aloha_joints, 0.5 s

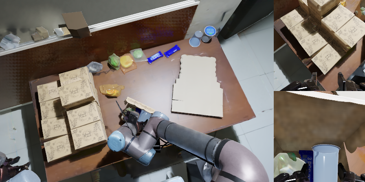R joints 130 -72 119 -133 -124 -98, 377 -9 56, 31 -46 -83, -67 -73 16, 61. L joints 113 -111 114 -100 -106 245, 314 509 304, 22 -20 -96, -67 -74 0, 45. Camera 215 66 1146, 28 -9 -95, -30 -96 0
[1.974, -1.943, 1.984, -1.740, -1.849, 4.280, 0.51, 2.269, -1.256, 2.082, -2.321, -2.169, -1.713, 0.69]

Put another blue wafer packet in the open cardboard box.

[1.974, -1.943, 1.984, -1.740, -1.849, 4.280, 0.51, 2.310, -1.441, 1.883, -1.919, -2.068, -1.662, 0.52]
